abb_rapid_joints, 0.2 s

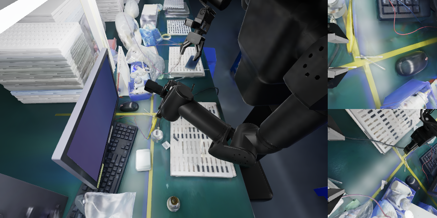R joints -72 -129 106 -155 -50 29 16, 188 -308 203, 38 37 -85, 71 -71 0, 81. L joints -11 3 -34 -104 71 73 71, 350 -43 57, 39 -14 -91, -31 -95 1, 44. Camera 334 431 681, -1 -62 -78, -100 3 -1
T_ROB_R: MoveAbsJ [-72.2,-129.2,106.2,-154.8,-50.1,29.3,15.7], vmax, fine, tool0;
T_ROB_R: g_MoveTo 80.8;
T_ROB_L: MoveAbsJ [-10.8,2.9,-33.6,-104.2,70.6,73.0,70.9], vmax, fine, tool0;
T_ROB_L: g_MoveTo 43.9;

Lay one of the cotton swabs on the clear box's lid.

T_ROB_R: g_MoveTo 80.9;
T_ROB_L: MoveAbsJ [-12.5,2.1,-35.9,-101.0,68.8,70.8,69.5], vmax, fine, tool0;
T_ROB_L: g_MoveTo 44.2;
